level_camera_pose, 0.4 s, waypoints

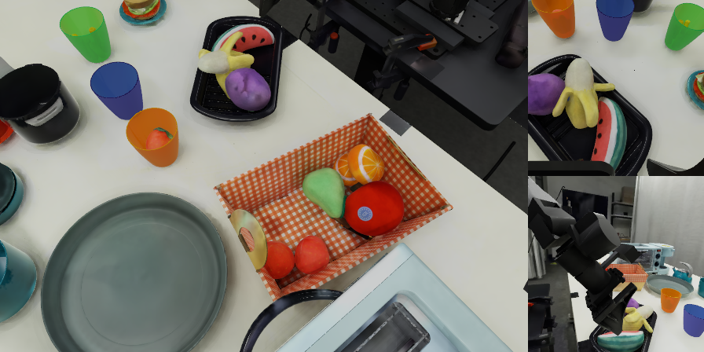R -16 456 595, -57 73 -37, -62 -8 78, 70. Camera 556, 1 89 46, 100 -1 0
R496614399443573463438492578070

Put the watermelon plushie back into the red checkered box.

R489633394441574468441488580070
